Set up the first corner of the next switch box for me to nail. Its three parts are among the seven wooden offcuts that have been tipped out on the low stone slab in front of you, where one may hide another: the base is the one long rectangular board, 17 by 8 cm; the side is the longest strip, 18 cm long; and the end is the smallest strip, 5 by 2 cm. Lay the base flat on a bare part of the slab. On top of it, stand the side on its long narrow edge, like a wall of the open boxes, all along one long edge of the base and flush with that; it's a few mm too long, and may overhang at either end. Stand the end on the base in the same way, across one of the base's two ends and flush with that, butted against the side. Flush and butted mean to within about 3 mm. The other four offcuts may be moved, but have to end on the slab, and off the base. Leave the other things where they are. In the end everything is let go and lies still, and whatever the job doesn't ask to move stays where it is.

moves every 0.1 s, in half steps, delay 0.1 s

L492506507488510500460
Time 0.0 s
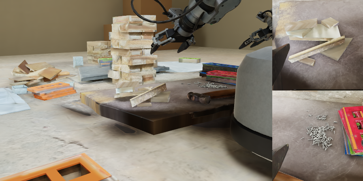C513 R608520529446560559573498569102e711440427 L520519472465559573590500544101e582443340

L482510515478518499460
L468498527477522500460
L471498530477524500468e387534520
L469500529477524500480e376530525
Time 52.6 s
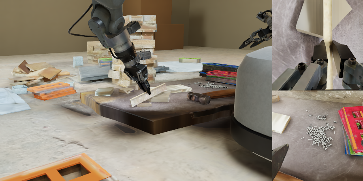C513 R609520529446560559573498569102e711440427 L510555483543586528567490426010e483423402

L500500500500500500495
L500486500500500500504
L498472499
L503450511
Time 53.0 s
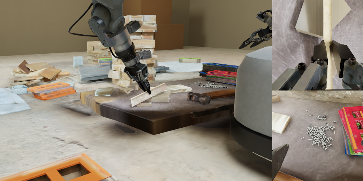C513 R609520529446560559573498569102e711440427 L510554483543586527567490426010e483422401

L507436523
L510456522
L507484508
L502500497
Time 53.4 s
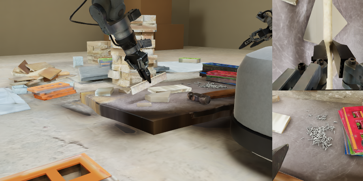C513 R609520529446560559573498569102e711440427 L510545487543586528567491426010e482419400

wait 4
L511500525499504502500
L522502554500510504500
L527498576503512506500
L512498551501508505500
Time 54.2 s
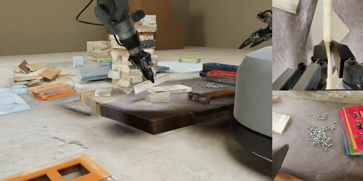C513 R609520529446560559573498569102e711440427 L514546492543587525563491423010e482420405

L510500550501508505500
L513502561500508507500
L524498574500510507500
L513498549501508505500
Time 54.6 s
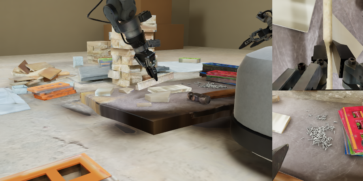C513 R609520529446560559573498569102e711440427 L518546504541589523559494419010e483423415

L510500550501508505500e513516538
L512504558500510507500e519522551
L527500576501510505500
L514502548500506504500
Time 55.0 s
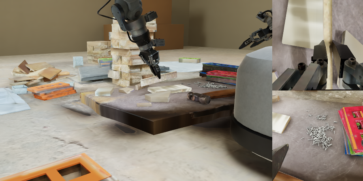C513 R609520529446560559573498569102e711440427 L522547515538590520553496415010e486426425

L508500549501506505500
L511504557500508507500
L521500568501510505500
L509500552501508505500
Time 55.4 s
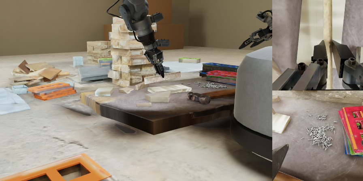C513 R609520529446560559573498569102e711440427 L526547524537591518548498413010e490428435

L500512535500506507500
L503518527501504505500
L506518525501504503500
L502518520501504503500
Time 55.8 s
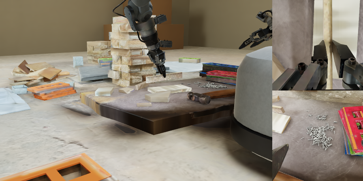C513 R609520529446560559573498569102e711440427 L529549533534592517544501410010e494430444

L502516513498504503500
L501512510
L502510513501502503500
L503510511
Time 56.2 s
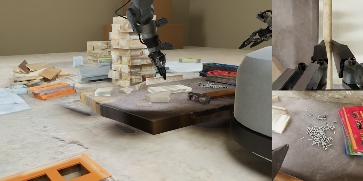C513 R609520529446560559573498569102e711440427 L529552536533593516541501409010e498431449

L506512510502504501500
L504510509
L500506504
hold
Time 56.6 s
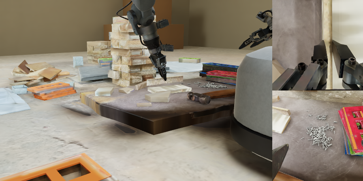C513 R609520529446560559573498569102e711440427 L530553538533593516540502408010e499432451

hold
hold
L502508501499500502500
L501512503498500503500
L502512501
